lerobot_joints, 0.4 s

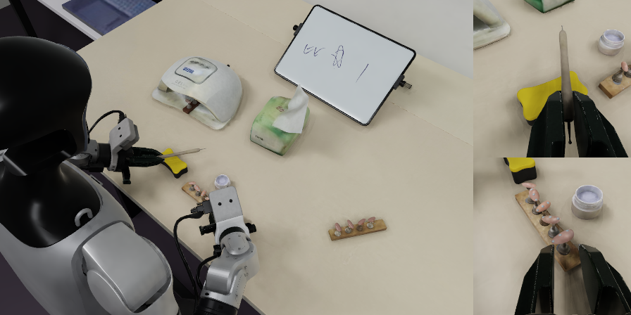R joints 6 -33 7 -32 9 34 42, 230 -68 28, 47 74 -49, 84 -54 0, 20. L joints 14 31 -5 -42 -21 37 -17, 235 105 55, 75 -51 -43, -56 -83 1, 8. Camera -57 -358 739, 46 39 -80, 63 -77 -1
{"right_j1.pos": 5.7, "right_j2.pos": -32.9, "right_j3.pos": 7.1, "right_j4.pos": -32.1, "right_j5.pos": 9.2, "right_j6.pos": 34.0, "right_j7.pos": 42.4, "right_grip.pos": 25, "left_j1.pos": 14.3, "left_j2.pos": 30.7, "left_j3.pos": -5.0, "left_j4.pos": -42.5, "left_j5.pos": -20.9, "left_j6.pos": 36.9, "left_j7.pos": -16.6, "left_grip.pos": 10}

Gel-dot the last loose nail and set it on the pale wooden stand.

{"right_j1.pos": 6.7, "right_j2.pos": -34.3, "right_j3.pos": 4.4, "right_j4.pos": -34.7, "right_j5.pos": 11.2, "right_j6.pos": 35.8, "right_j7.pos": 43.9, "right_grip.pos": 26, "left_j1.pos": 23.5, "left_j2.pos": 18.3, "left_j3.pos": -13.6, "left_j4.pos": -35.2, "left_j5.pos": -9.8, "left_j6.pos": 20.7, "left_j7.pos": -3.7, "left_grip.pos": 0}
